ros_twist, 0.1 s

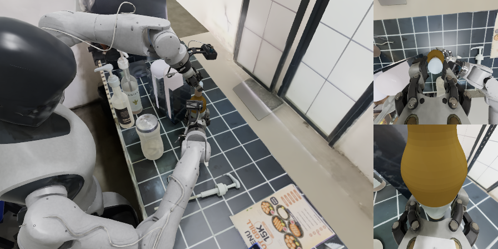R 566 78 121, 44 88 -18, 89 -45 0, 80. L 560 68 283, 49 -3 -87, -5 -100 1, 34. Camera 261 -528 852, 25 59 -77, 92 -39 -1

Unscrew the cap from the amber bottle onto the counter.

right_twist: {linear: {x: 0.006, y: -0.003, z: -0.001}, angular: {x: 0.05, y: -0.02, z: -0.16}}
right_gripper: {position: 0.039}
left_twist: {linear: {x: 0.005, y: -0.003, z: 0.006}, angular: {x: 0.01, y: 0.00, z: 0.65}}
left_gripper: {position: 0.000}
